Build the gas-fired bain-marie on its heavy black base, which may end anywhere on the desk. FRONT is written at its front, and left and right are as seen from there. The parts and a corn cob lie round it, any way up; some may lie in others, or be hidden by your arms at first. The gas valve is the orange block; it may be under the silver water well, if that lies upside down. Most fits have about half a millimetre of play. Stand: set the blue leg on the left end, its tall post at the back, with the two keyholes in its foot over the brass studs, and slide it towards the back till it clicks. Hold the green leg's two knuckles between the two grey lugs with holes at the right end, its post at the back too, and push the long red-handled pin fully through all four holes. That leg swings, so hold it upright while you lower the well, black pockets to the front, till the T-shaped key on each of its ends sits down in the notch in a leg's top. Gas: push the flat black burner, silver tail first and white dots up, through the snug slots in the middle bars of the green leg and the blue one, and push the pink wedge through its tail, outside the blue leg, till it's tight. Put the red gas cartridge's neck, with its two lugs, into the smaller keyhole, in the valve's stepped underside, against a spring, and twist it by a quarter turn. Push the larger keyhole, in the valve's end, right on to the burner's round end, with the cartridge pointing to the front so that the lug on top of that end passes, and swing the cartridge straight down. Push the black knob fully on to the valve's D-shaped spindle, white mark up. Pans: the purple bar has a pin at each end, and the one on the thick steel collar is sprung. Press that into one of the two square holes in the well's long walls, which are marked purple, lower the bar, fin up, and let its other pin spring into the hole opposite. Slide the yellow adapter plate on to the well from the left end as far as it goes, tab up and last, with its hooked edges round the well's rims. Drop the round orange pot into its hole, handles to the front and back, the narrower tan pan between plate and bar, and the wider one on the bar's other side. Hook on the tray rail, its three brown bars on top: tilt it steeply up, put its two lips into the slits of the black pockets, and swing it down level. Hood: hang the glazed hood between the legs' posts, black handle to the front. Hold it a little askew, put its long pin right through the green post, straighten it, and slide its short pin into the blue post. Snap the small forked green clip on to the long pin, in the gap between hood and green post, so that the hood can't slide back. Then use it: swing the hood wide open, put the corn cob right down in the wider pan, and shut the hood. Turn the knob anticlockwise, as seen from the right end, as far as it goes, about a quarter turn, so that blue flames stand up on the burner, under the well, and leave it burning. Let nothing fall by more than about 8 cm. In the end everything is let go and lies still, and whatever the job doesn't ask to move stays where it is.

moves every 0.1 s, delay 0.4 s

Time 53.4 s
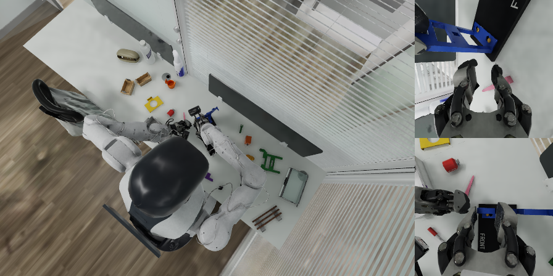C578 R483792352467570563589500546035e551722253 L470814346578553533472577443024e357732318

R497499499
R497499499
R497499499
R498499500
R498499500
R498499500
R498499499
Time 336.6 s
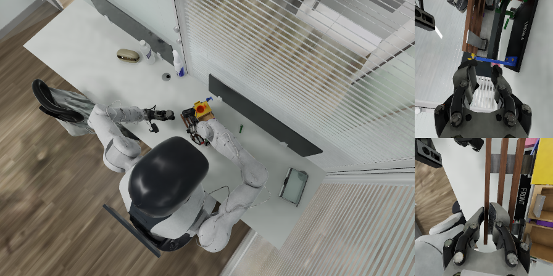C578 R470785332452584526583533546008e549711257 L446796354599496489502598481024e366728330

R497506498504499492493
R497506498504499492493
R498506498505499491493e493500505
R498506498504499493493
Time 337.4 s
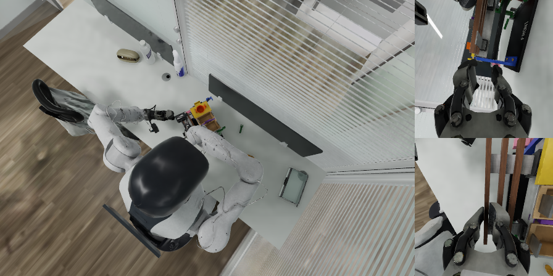C578 R468789331472589536587507549008e544707261 L446796354599496489502598481024e366728330

hold
hold
hold
R500501499500500500514
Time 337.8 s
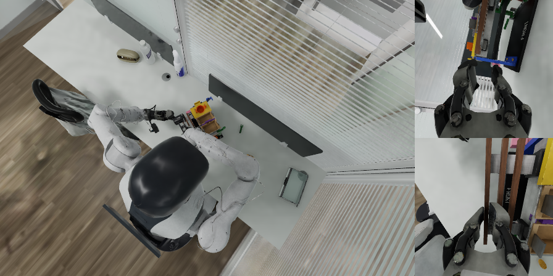C578 R468791331480589540587497549008e542707263 L446796354599496489502598481024e366728330

R500501499500499500509
R500501499500499500506
hold
hold
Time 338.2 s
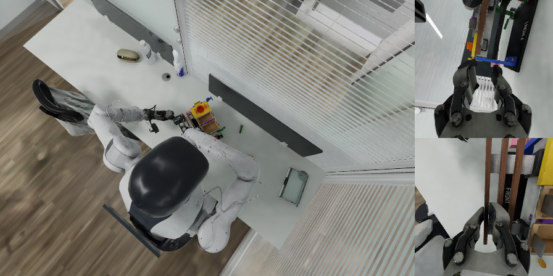C578 R468791331481589540587497548009e541707263 L446796354599496489502598481024e366728330

hold
R503486493
R506473487
R512469484498499504500
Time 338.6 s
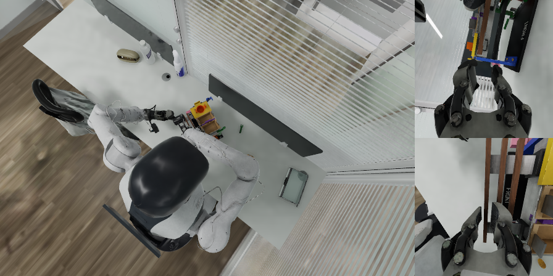C578 R468791330481589540587497549017e543706262 L446796354599496489502598481024e366728330

R517474483497497509500
R531477478494493520509
R541478473491490528509
R555489475495494532506e549537425
R560499476500497533500e536545424
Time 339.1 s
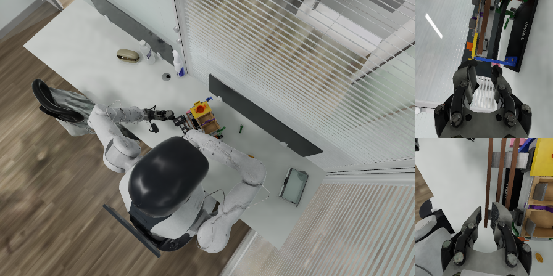C578 R471781325473588539585503552017e551704254 L446796354599496489502598481024e366728330

R564511474504502531500
R564514477507507528500
R557518479509509520500
R549519482510510513500e498526455
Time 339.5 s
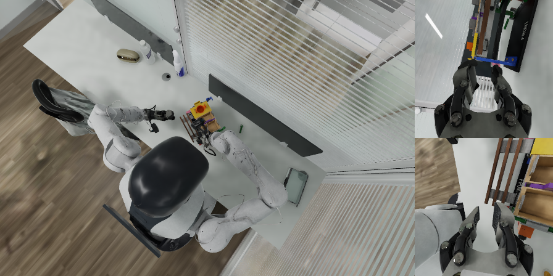C578 R489774313432568526565541563025e568711230 L446796354599496489502598481024e366728330

R532514486508508508500e496520468
R522512491505507505500
R521510491507507503500
R527513489509509502500
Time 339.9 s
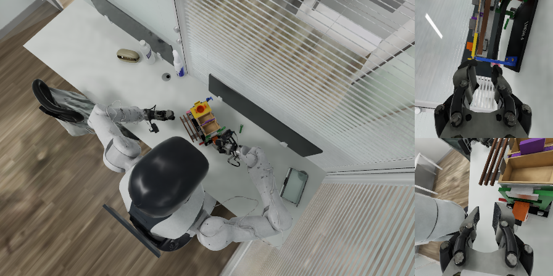C578 R512778305418539541556550566025e572723207 L446796354599496489502598481024e366728330

R540520482514516499500
R550526477519522496500
R556530469517527492500
R556530466515531489500
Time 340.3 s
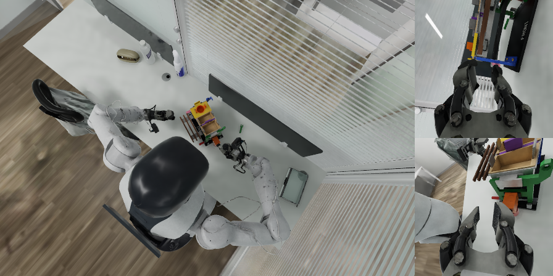C578 R522782301421529554561545565025e570728194 L446796354599496489502598481024e366728330

R556527464510533485500
R554526462505533484500
R554520461498533484500
R554518460493533484500
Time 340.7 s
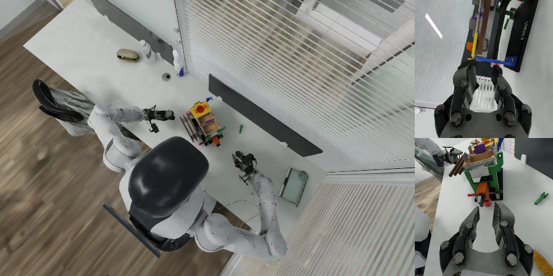C578 R546791292452517586587518545025e566729178 L446796354599496489502598481024e366728330

R555514461487531484500
R554514461481529486500
R556508462476526487500
R557505462473523488500
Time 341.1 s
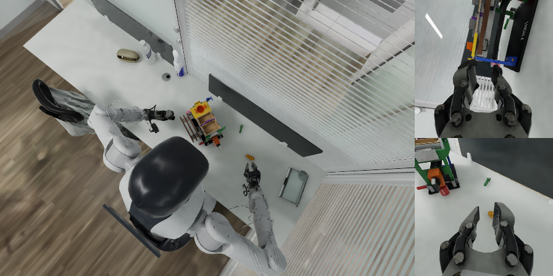C578 R572798277505521598600492497025e562723166 L446796354599496489502598481024e366728330

R557503467473520488500
R555506471473517488500
R545510480479513490500
R536514487485510492500
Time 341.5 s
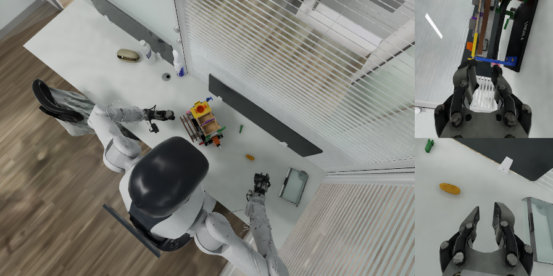C578 R595803260547546576588465467025e561716161 L446796354599496489502598481024e366728330

R524514491490507495500e501520508
R517511494494505496500e499517505
R507509494496504499500
R501506495498502501500
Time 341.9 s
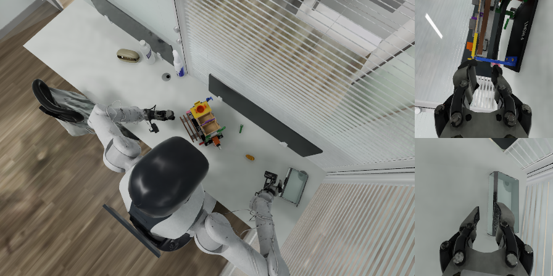C578 R614808251567557548574442466025e562717163 L446796354599496489502598481024e366728330

R501501498
R501501498
R501501498
R501501498
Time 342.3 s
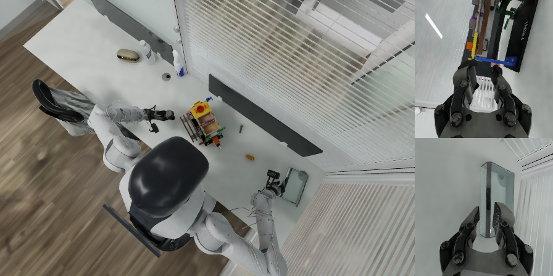C578 R618810250571557542570437466025e562721165 L446796354599496489502598481024e366728330

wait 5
R507506501
R513511501
R509508501
R507506503
R508507506
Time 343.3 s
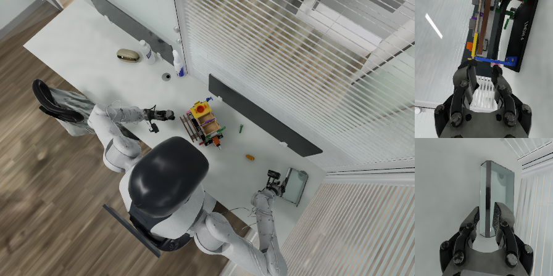C578 R620811249571558541571438466025e562722165 L446796354599496489502598481024e366728330

R509506506
R507504505
R505503504
R504503504
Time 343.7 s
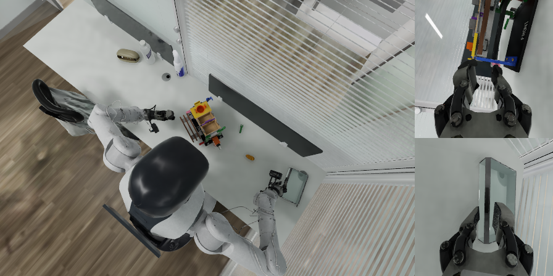C578 R623815249571558541571438467025e562725167 L446796354599496489502598481024e366728330

R505503505
R505504505
R505503505
R502501504500501500475
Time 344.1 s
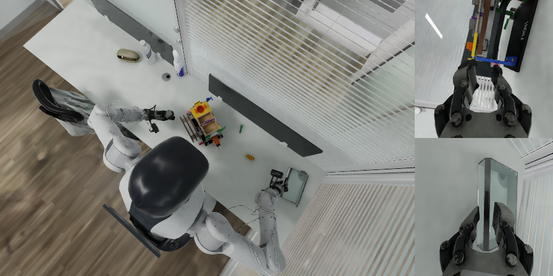C578 R626817250571558541571438466025e563727169 L446796354599496489502598481024e366728330

R501499503500501500475
R500499501500501500487
R499501500500500500493
R499501500500500500493
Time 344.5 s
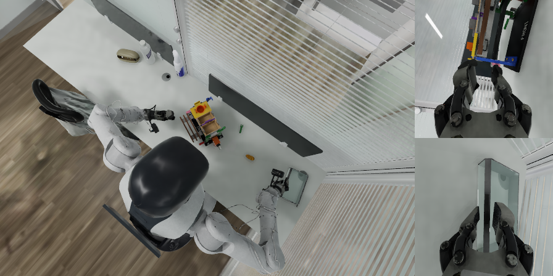C578 R628818252571558541571438466013e563728170 L446796354599496489502598481024e366728330

R499500501500500500493
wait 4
R499486501 L499496501494498499500
R499471500 L497491502487496498500
R498463504501499500493 L495485502479494497500
R494464509501497500493 L494481503473492497500
R480472519501492500493 L494477503467491497500
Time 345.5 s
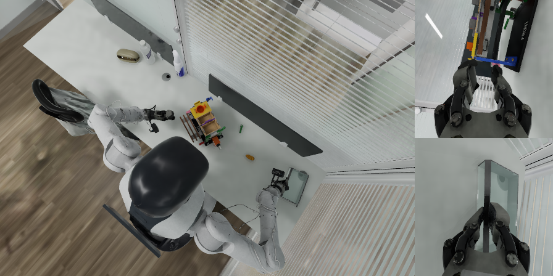C578 R627817252570558541571438466008e563727169 L446795355599495491503597477024e366727330

R472476526502489500493 L493474503463490498500e480469493
R470482526502490502493 L494471504461490500500e480459493
R475483521502491503493 L495469505461491501500
R482486516501493503493 L498471505465494503500
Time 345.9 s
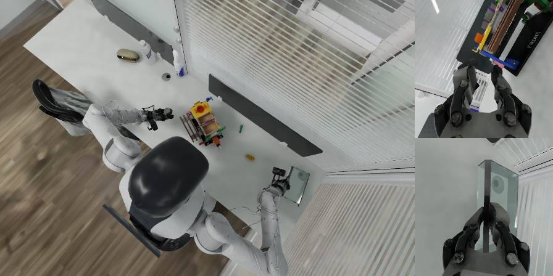C578 R623804256568558545573438470008e563721166 L444788357599490506512581443024e361721328

R487488513501495502493 L501473505468496504500
R476484521501493505493 L503478505477497503500
R464480529501489508493 L504483504484499503500
R455473539501487509493 L505487504483499503500
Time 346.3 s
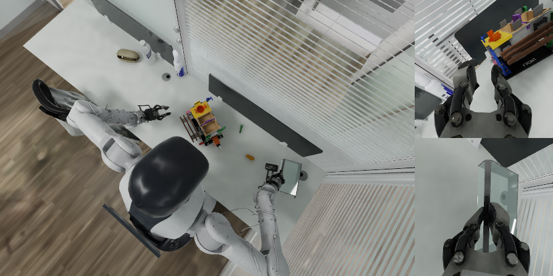C578 R611798265558560555579442479008e563718164 L442777360597501523521538410024e356705326

R452470542501487509493 L506485507482498504500
R448468546502488509493 L512483510473498505500
R448469545501489508493 L518480513466497505500
R447469545501490507493 L524481516464497503500
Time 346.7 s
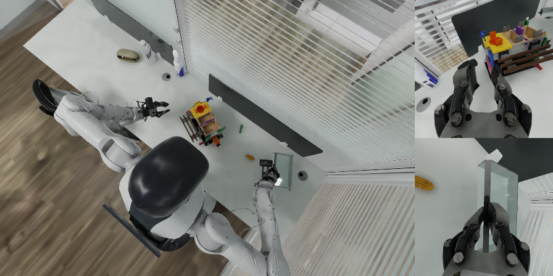C578 R597793275543566562587452491008e563718165 L443771363596514524523509403024e354690325

R447468546501492505493e505531534 L527486516463497502500
R446469546501492504493e504535541 L530493519464496500500
R444471545502493504493 L533498521465496498500
R445472544502494502493 L530503519470496497500
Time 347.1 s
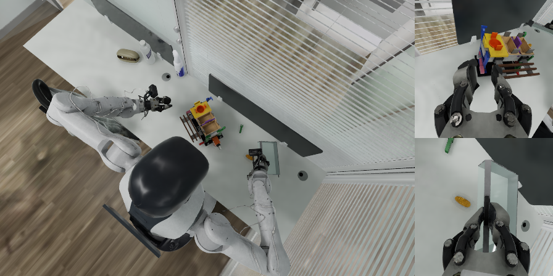C578 R575782293524570567593464504008e566724173 L449767367593532518529464412024e355684323

R445470545502494500493 L526504519476496497500
R445472543502493501493 L520504515483497497500
R448473541502493502493 L515502513489498497500
R458478534501494502493 L520508516483497497500
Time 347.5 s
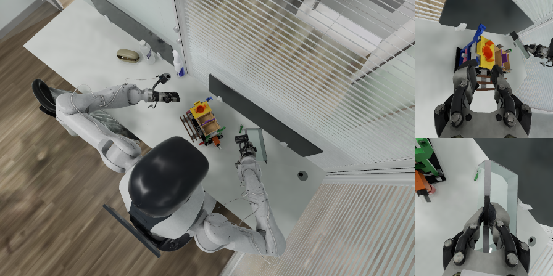C578 R553771310514571569594468513008e567734191 L461767374592538504534425444024e356694326

R466482528500495502493 L529513521476496496500
R478488519500496502493 L530512520477497496500e530557508
R484491513500497501493 L525510519481497497500e530546506
R477489518499496503493 L518507517486496497500
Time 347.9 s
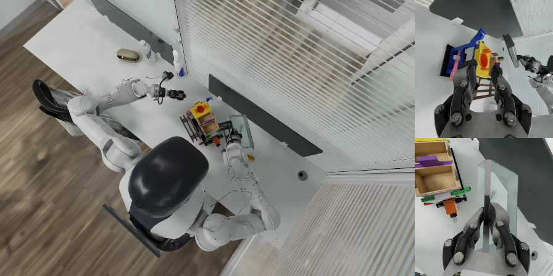C578 R531762326506570572593470522008e565739213 L468771379593536498533412466024e360710330

R465484526499493506493 L514506513489497498500
R455479534499490510493e486487543 L508502507495499499500
R450477539498489513493e482485546 L503500502
R455477537499490515493
